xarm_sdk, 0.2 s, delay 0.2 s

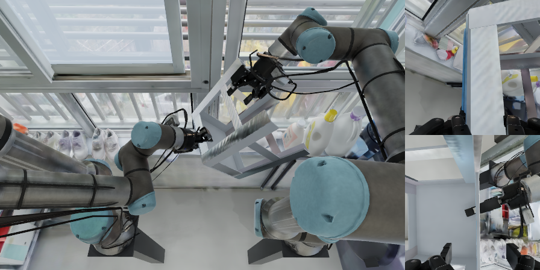R 375 -99 1318, -22 60 -77, -6 78 62, 76. L 297 8 1153, 36 -56 -75, 22 -73 65, 44. Camera -154 15 1919, 53 1 -85, 0 -100 0
right.set_servo_cartesian([374.6, -99.4, 1318.2, 140.9, -8.1, -169.2])
right.set_gripper_position(739)
left.set_servo_cartesian([296.7, 8.2, 1153.3, 138.9, -7.8, 23.5])
left.set_gripper_position(425)

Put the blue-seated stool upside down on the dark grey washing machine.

right.set_servo_cartesian([368.9, -84.8, 1300.0, 140.4, -7.9, -169.2])
right.set_gripper_position(614)
left.set_servo_cartesian([296.4, 8.2, 1153.1, 138.9, -7.8, 23.6])
left.set_gripper_position(102)
